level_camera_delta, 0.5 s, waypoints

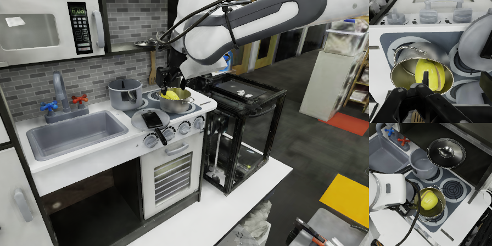R -27 275 701, -20 91 35, -81 5 -59, 71. Camera 377, 2 49 87, 100 -4 0

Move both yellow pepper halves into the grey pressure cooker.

R501494557486487493499
